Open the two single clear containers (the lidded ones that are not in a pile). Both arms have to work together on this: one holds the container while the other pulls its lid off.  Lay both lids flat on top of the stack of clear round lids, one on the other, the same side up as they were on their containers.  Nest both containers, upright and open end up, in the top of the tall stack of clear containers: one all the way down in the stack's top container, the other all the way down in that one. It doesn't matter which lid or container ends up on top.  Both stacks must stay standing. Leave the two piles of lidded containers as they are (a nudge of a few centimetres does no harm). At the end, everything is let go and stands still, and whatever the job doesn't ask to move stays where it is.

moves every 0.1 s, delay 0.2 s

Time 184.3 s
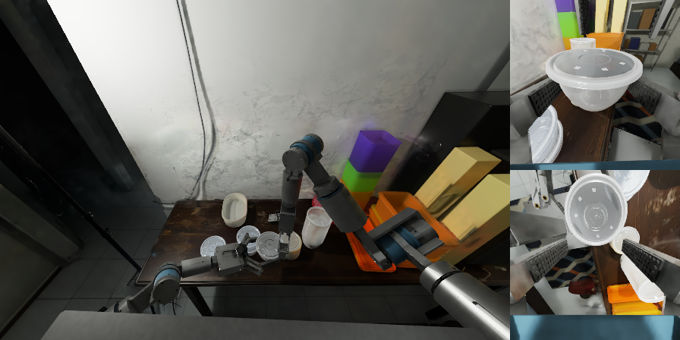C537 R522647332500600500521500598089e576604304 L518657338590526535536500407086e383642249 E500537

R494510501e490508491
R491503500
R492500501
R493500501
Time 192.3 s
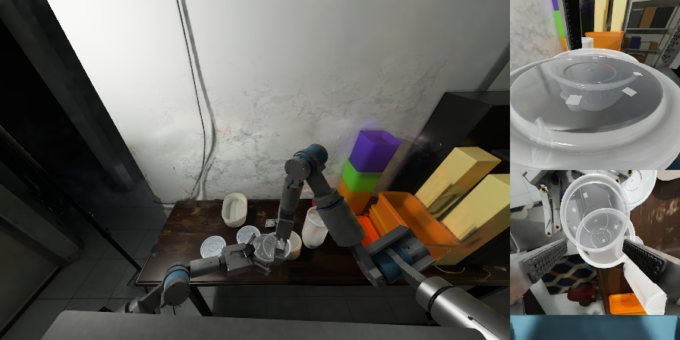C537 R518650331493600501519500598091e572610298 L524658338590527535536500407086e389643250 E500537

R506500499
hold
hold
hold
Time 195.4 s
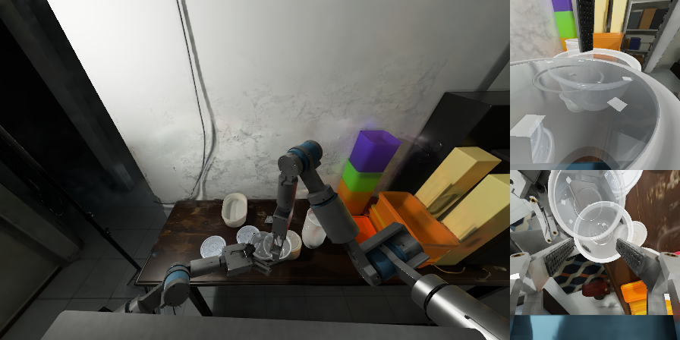C537 R520648331500600500546500589073e568608298 L524657338590526535536500407086e388643251 E500537

R503498503500509500500
R502499503500503500500
hold
hold
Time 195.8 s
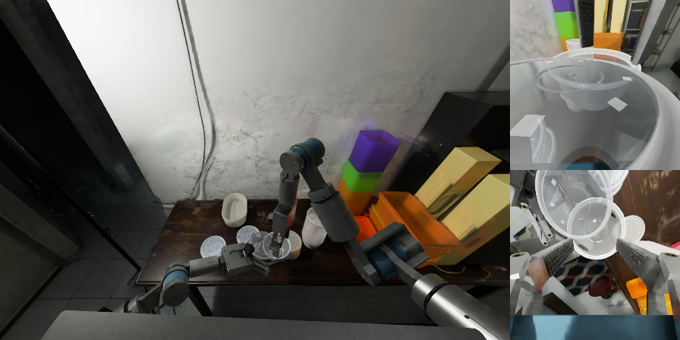C537 R521648332500600500551500586073e567608298 L524657338590526535536501407086e387642251 E500537

hold
hold
hold
hold
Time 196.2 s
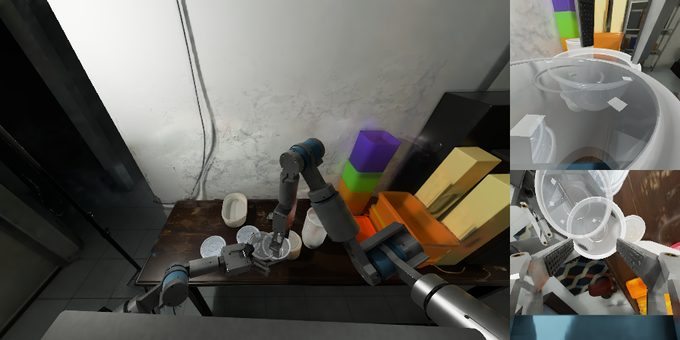C537 R521648332500600500551500586073e567608298 L523657337590526535536500407086e387642251 E500537

R499500500500497500520
R498499500500495500520
R496498502500488500515
R495497503500482500505
R494498503500477500500
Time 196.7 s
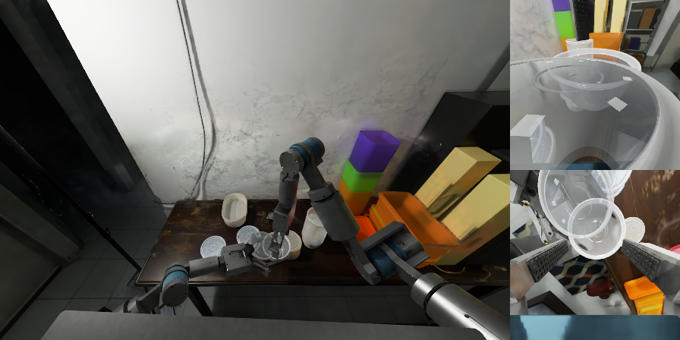C537 R520647332500600500545500589090e568607299 L523657337590526535536500407086e387642251 E500537

R493499504500473500500
R493501504500476500500
R494502503500481500500
R496502502500487500500
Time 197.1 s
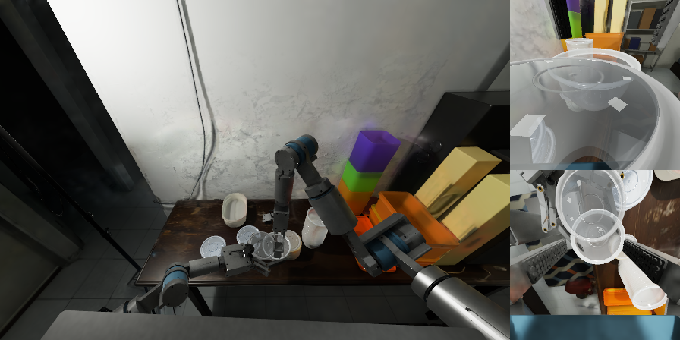C537 R517647334500600500510500599091e568604302 L523657337590526535536500407086e387642251 E500537

R498501501500492500500
R499500501500497500500
Re496502497
Re496502497
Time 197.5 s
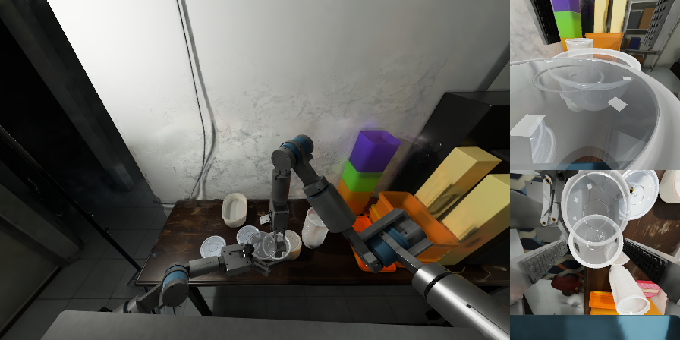C537 R516647335500600500493500600091e569602303 L523657337590526535536500407086e387642251 E500537

hold
hold
hold
hold
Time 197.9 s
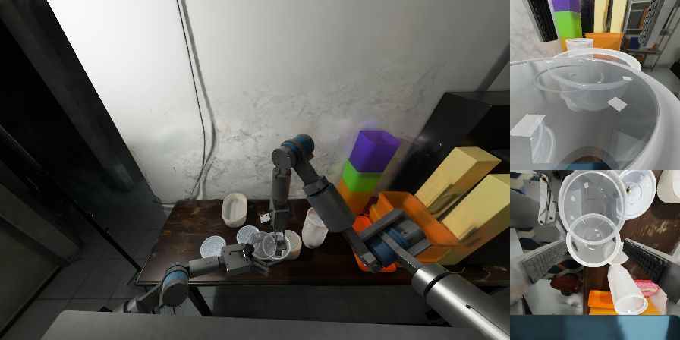C537 R516647335500600500493500600091e568603302 L523657337590526535536500407086e387642251 E500537

R501504499
R501507497
R501509498
R500509499
R500506500
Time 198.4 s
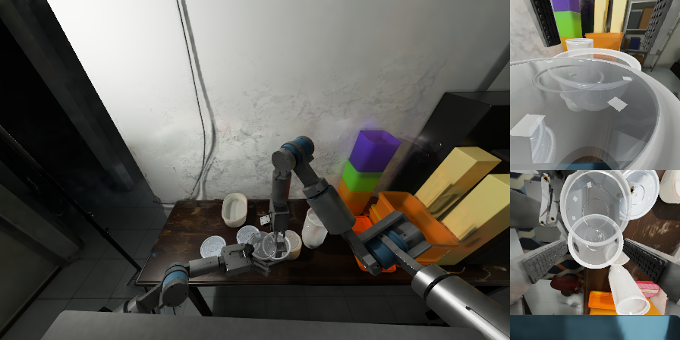C537 R516649334500600500493500600091e568604302 L523657337590526535536500407085e387642251 E500537

R499504500
R498502500
R496501499e492502495
R495501499e491502495
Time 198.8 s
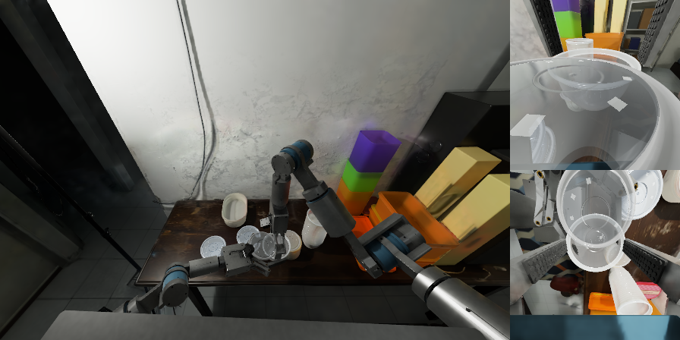C537 R516651335500600500493500600091e568605301 L523657337590526535536500407085e387642251 E500537

R494501499
R496501500
R497501499
R498500499500499500496
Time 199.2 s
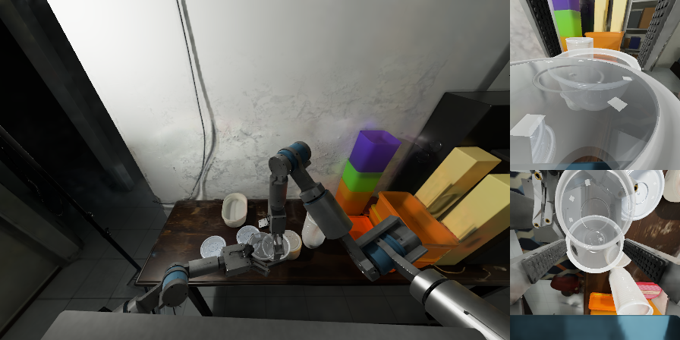C537 R515652335501600500493500600091e567605300 L523658337590527535536500407085e387642251 E500537

hold
hold
hold
hold
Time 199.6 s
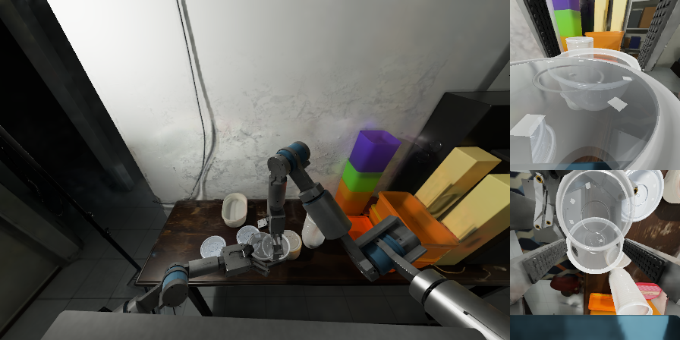C537 R514652335500600500493500600090e566605300 L523658337590527535536500407085e387642251 E500537

hold
R500499500500500500504
R500498500
hold
R499499500
hold
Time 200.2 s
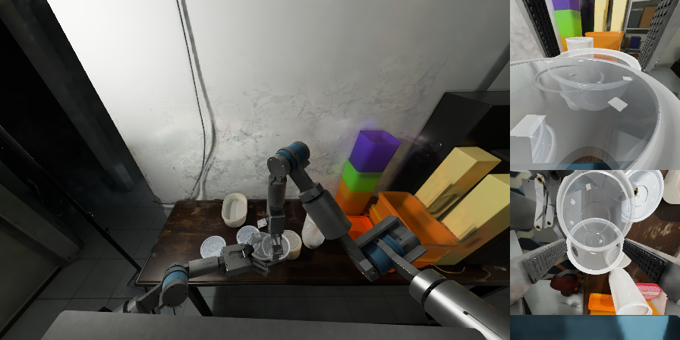C537 R514652334500600500492500600091e566605300 L523658337590527535536500407085e387642251 E500537

hold
R499501500
hold
R500501500500500500496
R500501500500500500495
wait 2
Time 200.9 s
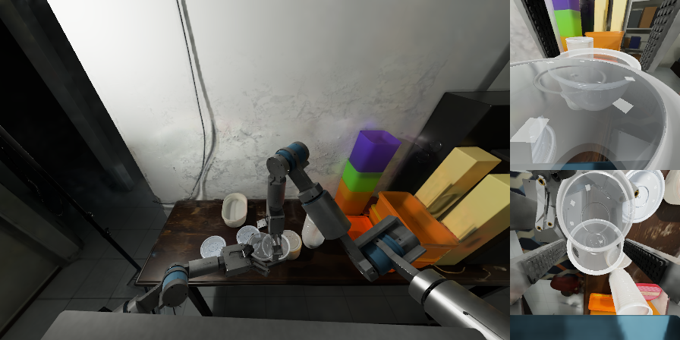C537 R514652334501600500492500600091e566605300 L523658337590527535536500407085e387642251 E500537

hold
hold
R501495500500500500505
R503489501500500500505
R503492502501496502500
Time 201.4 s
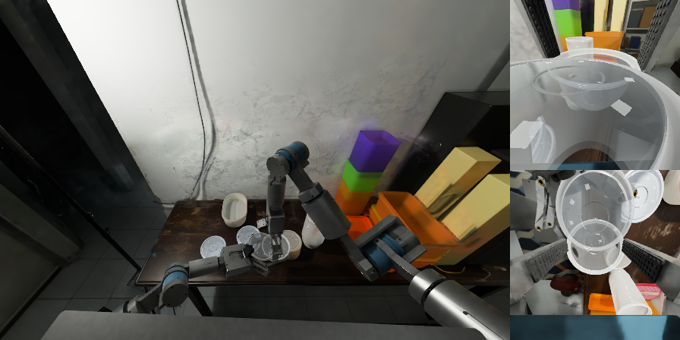C537 R514651334500600500492500600089e566605300 L523658337590527535536500407085e387642251 E500537

R502495504502493505500
R503498507502486509500
R503500510503480513500
R502501510503479508500
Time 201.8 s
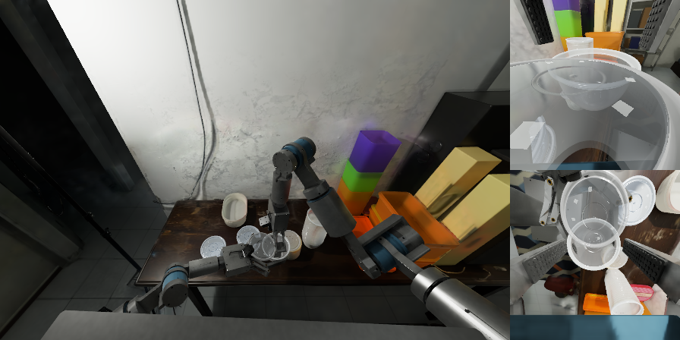C537 R514648336493600502479496598091e570605301 L523658337590527535536500407085e387642251 E500537

R499502509503479502500
R497501506502485501500e498499500
R498500504501492500500e495501497
R500501501500497500500
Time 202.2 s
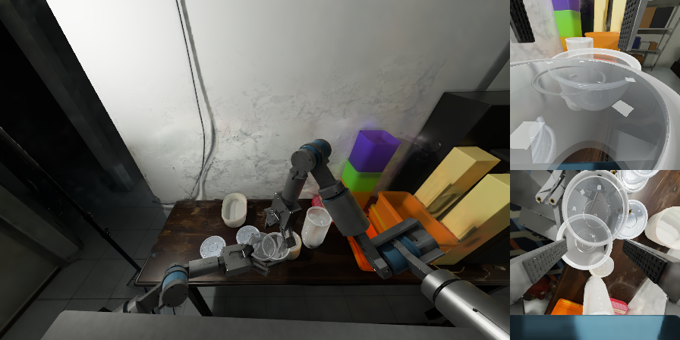C537 R515648340484599504452489587091e576608301 L523658337590527535536500407085e387642251 E500537

hold
hold
hold
R499504500501497500500
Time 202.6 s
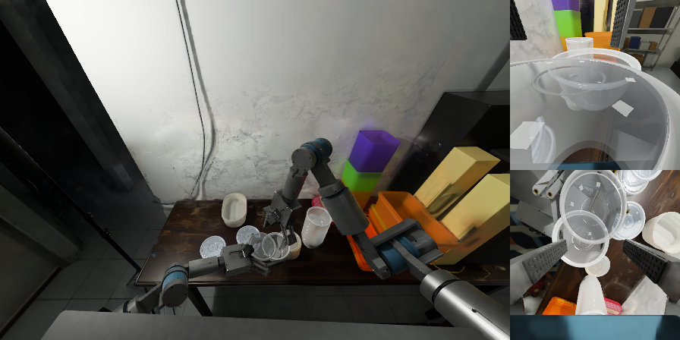C537 R514648340484599503450489586091e575608301 L523658337590527535536500407085e387642251 E500537

R498507499501495500500
R497509499501496500500
R497510500501497500500
R497509500
R498507500e494504494
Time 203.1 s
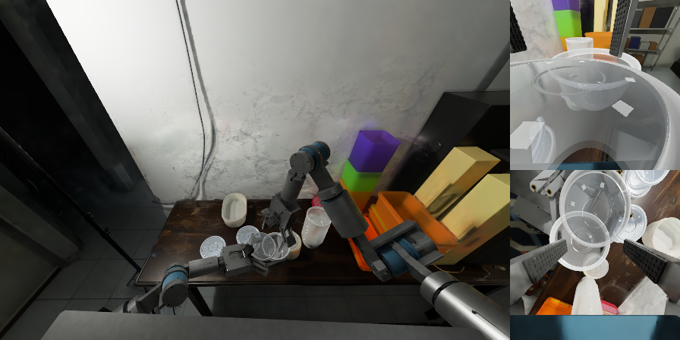C537 R513651340484599503445488583091e575609300 L523658337590527535536500407085e387642251 E500537

R497503498e491503494
R494500496
R494499496
R495500496
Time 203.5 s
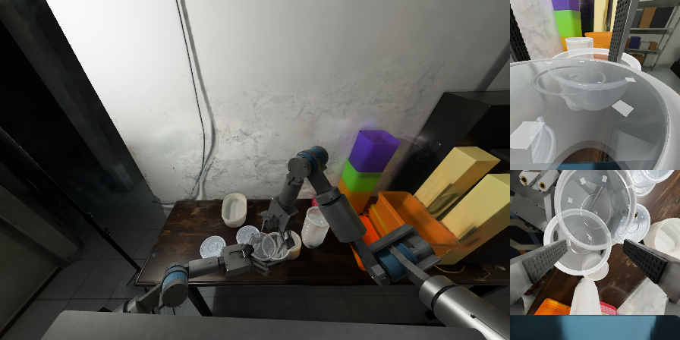C537 R512653340484599504444488582091e574611299 L523658337590527535536500407085e387642251 E500537

R496500496
R495500496
R497500498
hold
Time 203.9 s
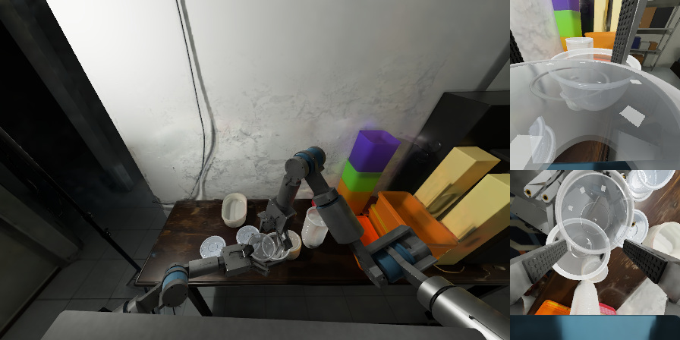C537 R510653338484599504444488582091e573611298 L523658337590527535536500407085e387642251 E500537

R500500500499500500488
R500500500500500500488
R500499500500500500490
R500500500500500500493
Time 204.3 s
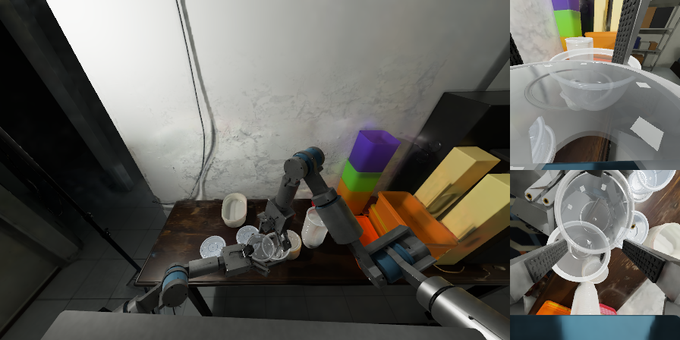C537 R510653338484599503444488582088e572611298 L523658337590527535536500407085e387642251 E500537

R500500500500500500494
R499500499500500500494
R500500500500500500504
R501500501500500500514
R502500502500500500508
R503496501500500500507
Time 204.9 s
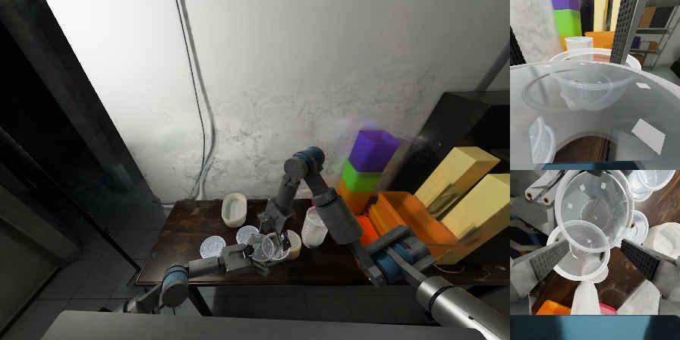C537 R510653338484599504444488582086e572610298 L523658337590527535536500407085e387642251 E500537

R504492501
R503485500
R502480499
R497483496500500500460
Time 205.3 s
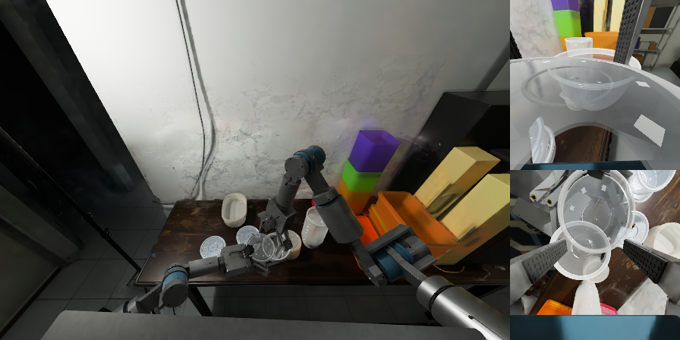C537 R511651337484599503444489582091e572610298 L523658337590527534536500407085e387642251 E500537

R493488493500500500460
R490493491500499500460
R489497489500500500460
R489501489500500500460e488503492
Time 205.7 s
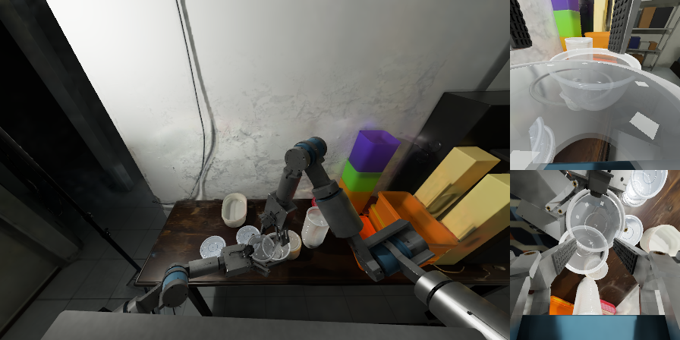C537 R509645335484599502443489582047e569607300 L523658337590527534536500407085e387642251 E500537

R490502491500500500466
R495502495500500500485
hold
hold
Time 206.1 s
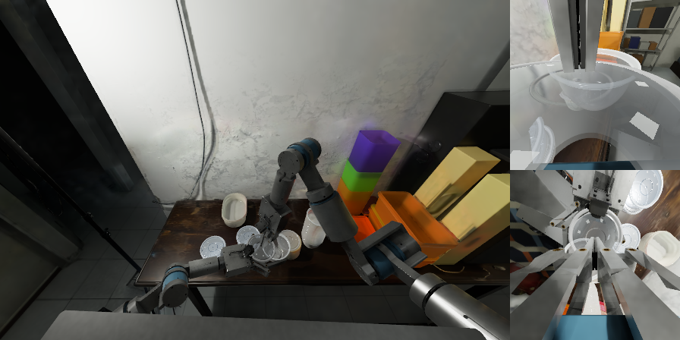C537 R505644332484599503444488582000e566607298 L523658337590527534536500407085e387642251 E500537

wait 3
R500501500
R500502500
R499503500
R499504500
R503503501500500499500
R506501501
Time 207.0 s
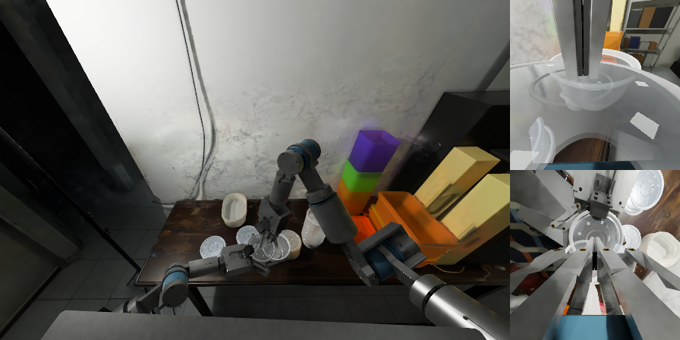C537 R504645332484599503444488582000e566608298 L523658337590527534536500407085e387642251 E500537

R508501501500500498500
R509502502
R508501503500500498500
R509501503
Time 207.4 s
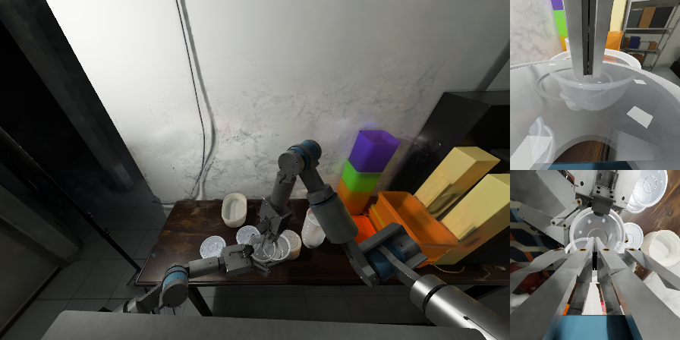C537 R507646332485599503444490582000e567608298 L523658337590527534536500407085e387642251 E500537

R509501502500500498500
R508501501
R504501501
hold
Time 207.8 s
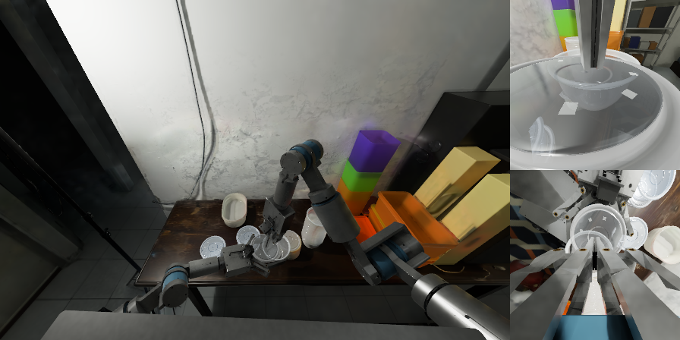C537 R510646332488599502444491582000e568608298 L523658337590527534536500407085e387642251 E500537

hold
hold
R504500501499500498500
R508500502499500497500
R511500503500500497500
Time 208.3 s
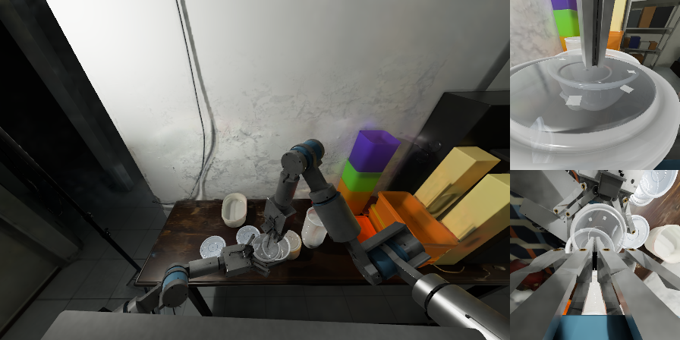C537 R511647333489599502444492582000e568608299 L523658337590527534536500407085e387642251 E500537

R512500503500500496500
R512500503500500496500
R511499503
R509500503500500499500
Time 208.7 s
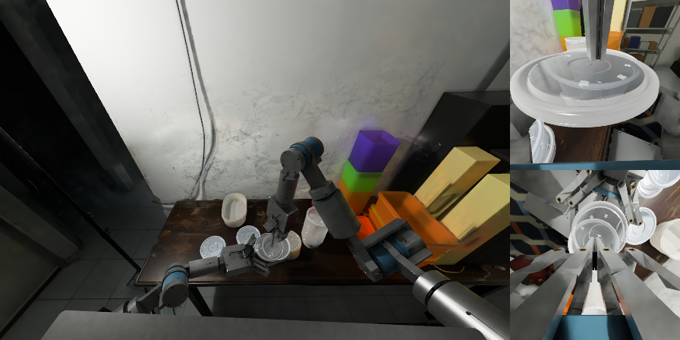C537 R515647334493600501443495582000e569606300 L523658337590527534536500407085e387642251 E500537

R507500502
R505500501
R504500501
R502500501
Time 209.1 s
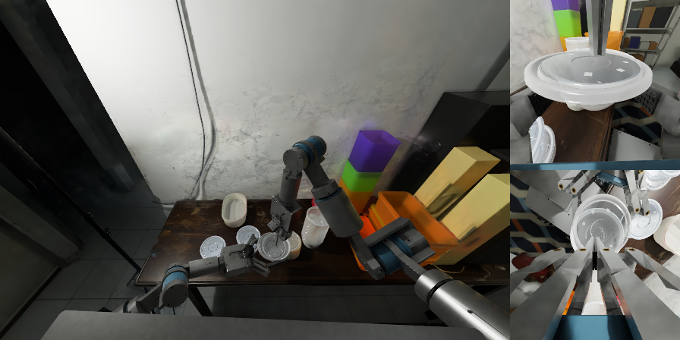C537 R519647334495600501443496582000e571606301 L523658337590527535536500407085e387642251 E500537

hold
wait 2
R498497499500501499500
R496493499
R487495498499505498500
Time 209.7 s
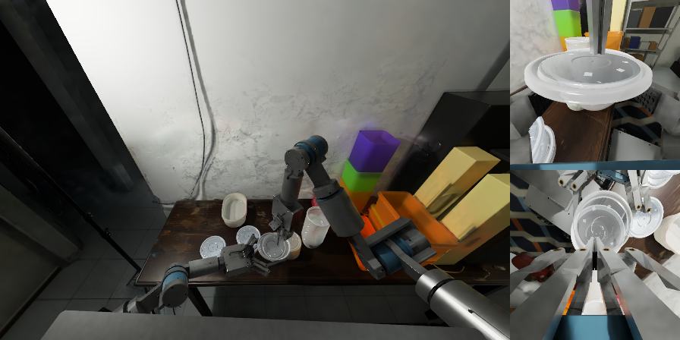C537 R520647335496600501443497582000e571606301 L523658337590527535536500407085e387642251 E500537

R479499497499508497500
R481501497500506498500
R487503498500504499500
R493505499
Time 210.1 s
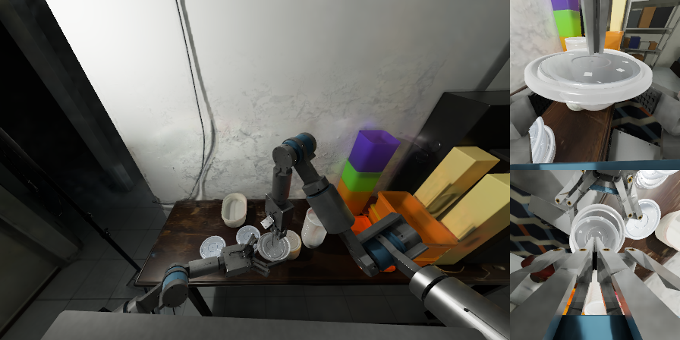C537 R514645334499600500450500586000e566603301 L523658337590527535536500407085e387642251 E500537

R498505500
R503503501
R505501501
R506500501
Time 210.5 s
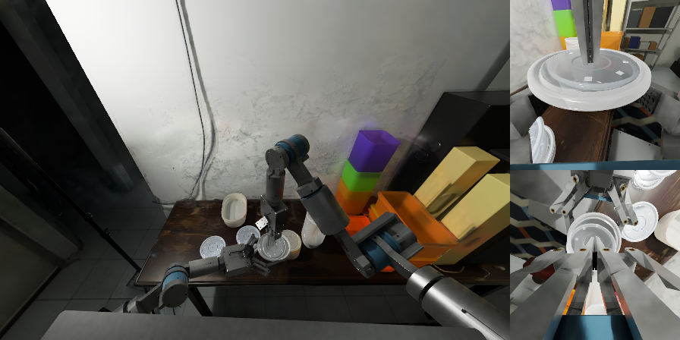C537 R512646334499600500452500588000e563602300 L523658337590527535536500407085e387642251 E500537

R507500502
R508501502
R507501501
R507500501
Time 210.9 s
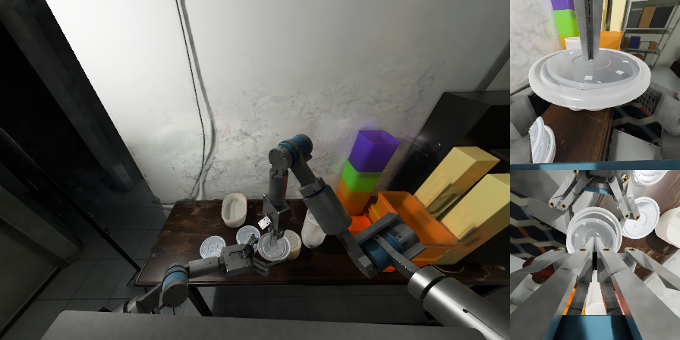C537 R514646335500600501452499588000e565603301 L523658337590527534536500407085e387642251 E500537

R507500501
R504500501
hold
hold
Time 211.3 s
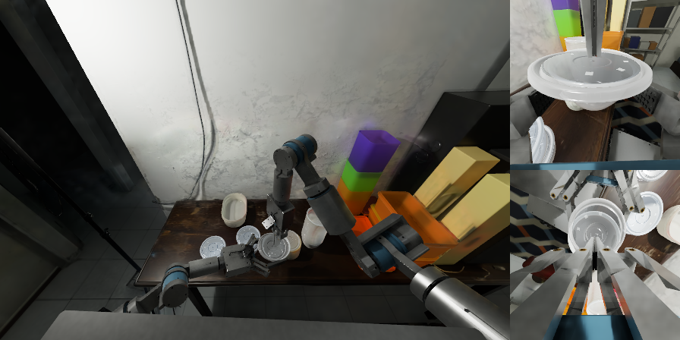C537 R517647335500600501452499588000e567604301 L523658337590527534536500407085e387642251 E500537

hold
R497495499500501500500
R493491498
R484493495500506499500
R475497492500511500500
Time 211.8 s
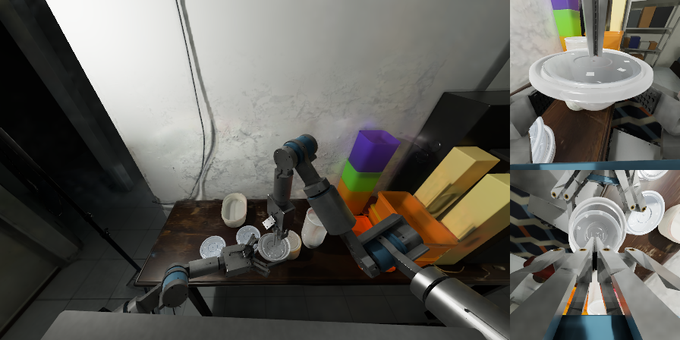C537 R517646334500600500452500588000e565603300 L523658337590527535536500407085e387642251 E500537

R477500492500508500500
R483502494500505500500
R492504497500503500500
R498505499
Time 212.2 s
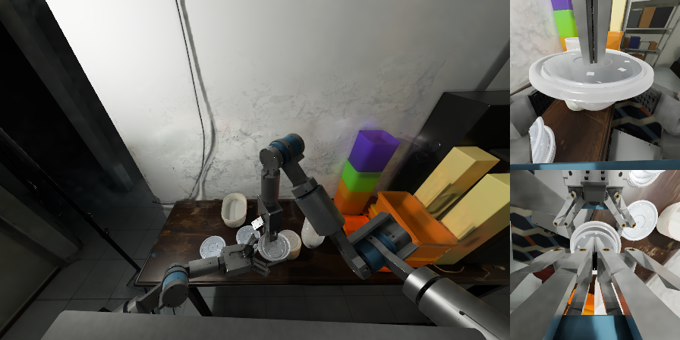C537 R509645332501600500463501593000e560601299 L523658337590527535536500407085e387642251 E500537

R502504501
R504501502
R505500502
R506500502
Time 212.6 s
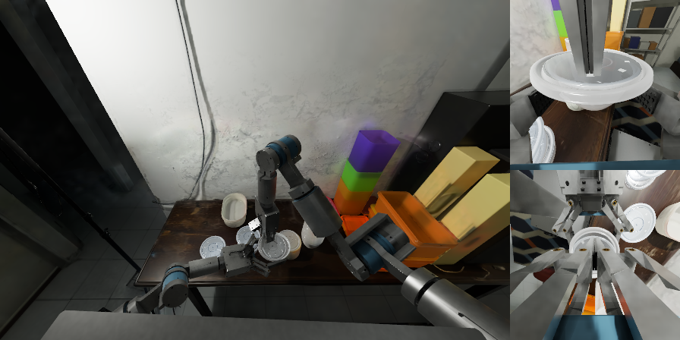C537 R508646332500600500465500594000e558601299 L523658337590527535536500407085e387642251 E500537

R507500502
R507500502
R506501502
R505501502
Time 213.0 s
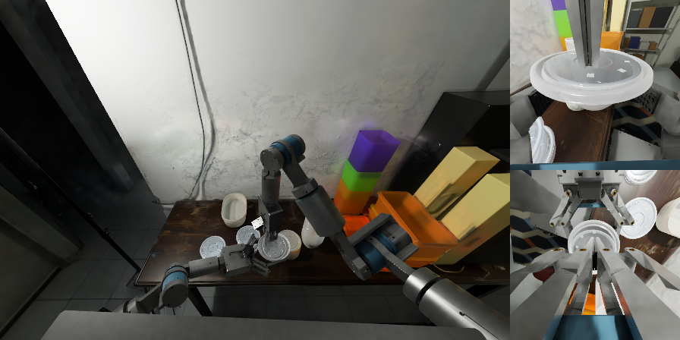C537 R511646333501600501465500594000e560602299 L523658337590527535536500407085e387642251 E500537

R503500501
hold
hold
hold
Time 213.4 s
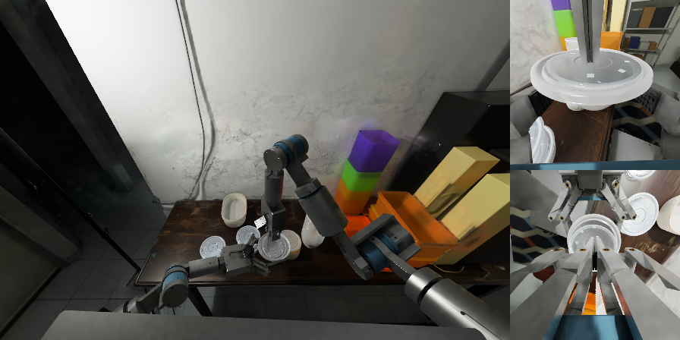C537 R512646334501600501465500594000e561602299 L523658337590527535536500407085e387642251 E500537

R495499497
R491499495
R490500495
R490501496
R494503498
R498504499
R502503501
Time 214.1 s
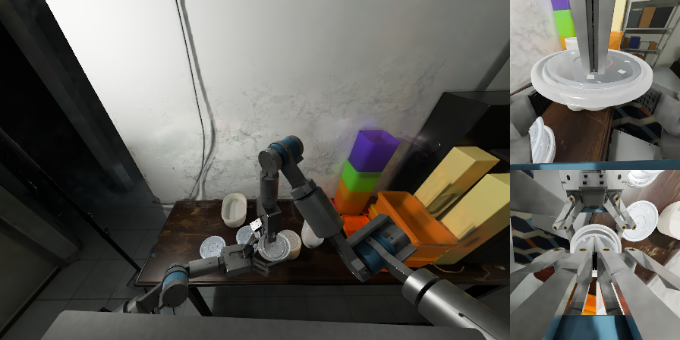C537 R508646332500600500465500594000e559602298 L523658337590527535536500407085e387642251 E500537

R504501502
R505500502
R507500503
R506500503
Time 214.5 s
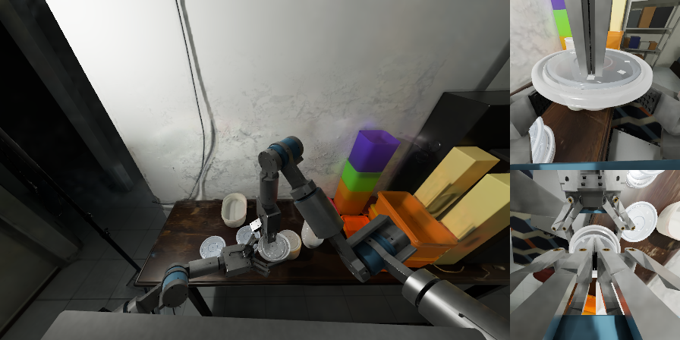C537 R509646332500600500465500594000e560603298 L523658337590527534536500407085e387642251 E500537

R506501502
R506500502
R505500502
R503500501
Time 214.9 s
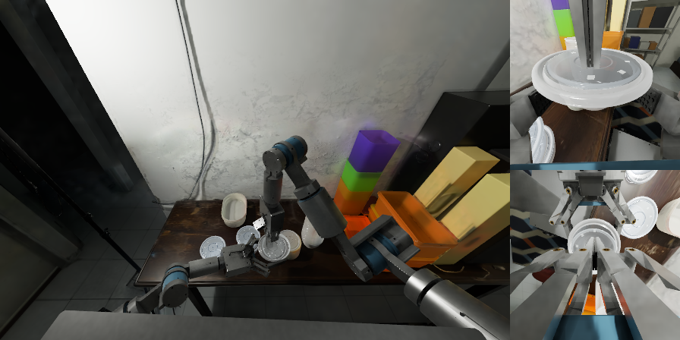C537 R511646333500600501465499594000e561603299 L523658337590527534536500407085e387642251 E500537

hold
hold
hold
R500498500500500500540
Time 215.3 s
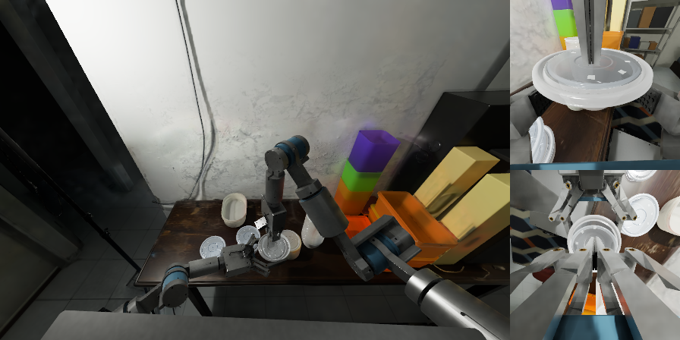C537 R512646333500600501465499594000e562603299 L523658337590527534536500407085e387642251 E500537

R500495500500500500540
R497497499499500503540
R494499498498500506540
R492500497496500510540
R490500495495500512540
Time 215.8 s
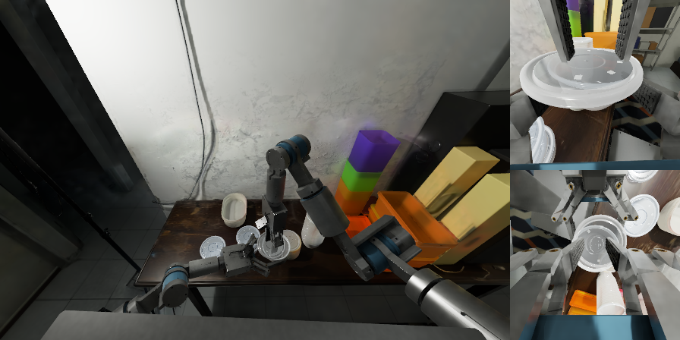C537 R512646333498600499465500594044e562604299 L523658337590527535536500407085e387642251 E500537

R489500495495500512527
R489500495495500512514
R489500495494500512505
R489500495494500512500
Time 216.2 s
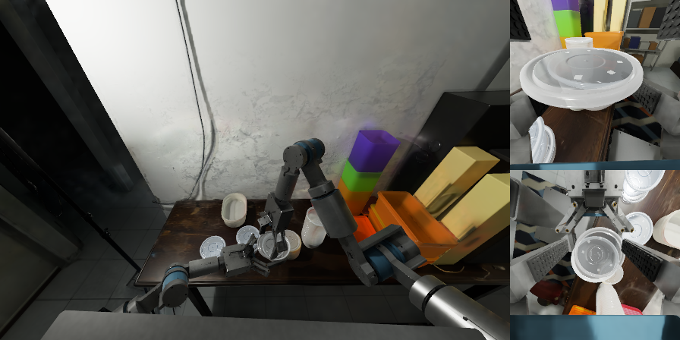C537 R507645331481598493465500594089e566608297 L523658337590527535536500407085e387642251 E500537

R491502495495500511500
R492504496496500510500e513512495
R497509499498500506500e513510497
R502514501
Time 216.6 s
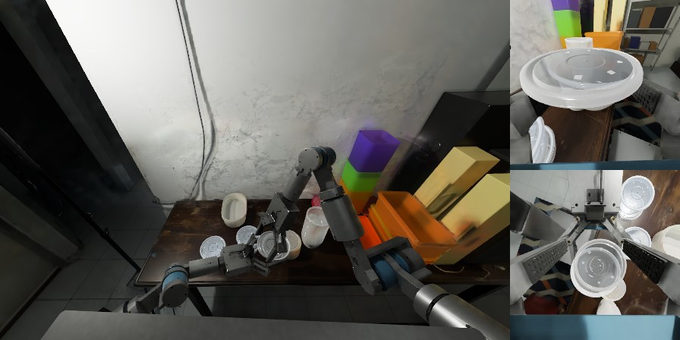C537 R503646329464592486464500593091e569612295 L523658337590527535536500407085e387642251 E500537

R503512501
R503509501
R503506501501500498500
R504504501501500497500
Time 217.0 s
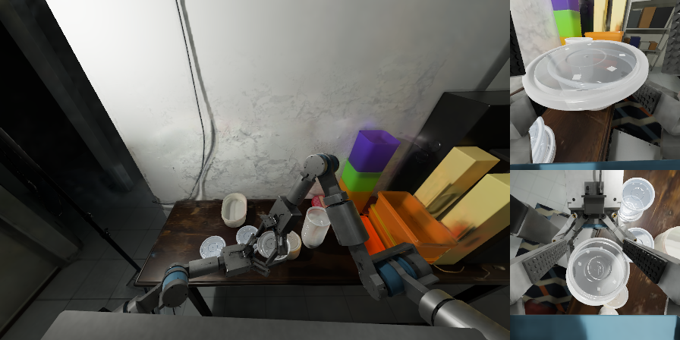C537 R503650330461591485465500594091e572615293 L523658337590527535536500407085e387642251 E500537

R503502502501500497500
R503502502502500496500
R504502502502501496500e503496505
R504501501501501496500e504496505
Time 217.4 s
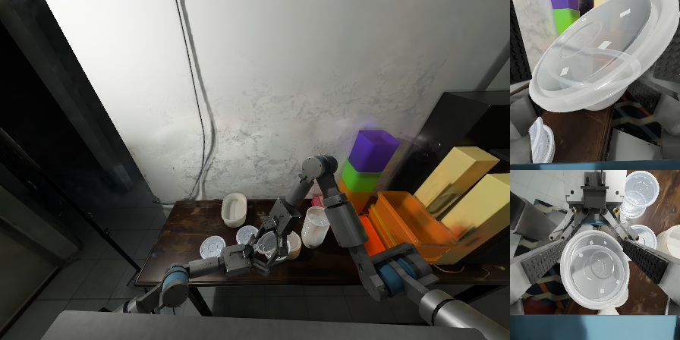C537 R504652330464592487464499593092e572616293 L523658337590527534536500407085e387642251 E500537

R502501501
hold
hold
hold
